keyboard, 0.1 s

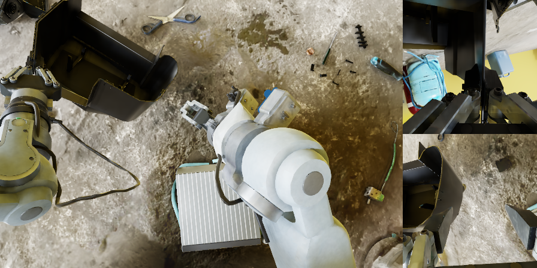R 51 594 123, -29 88 38, 75 45 -49, 65. L -254 575 236, -18 51 84, -95 -30 -2, 3. Camera 878, 11 98 15, 99 -11 0

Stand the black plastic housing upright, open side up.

R> a5 r2 w6 k1 e1 j1 x6 L> d2 r4 i2 e2 j1 x3
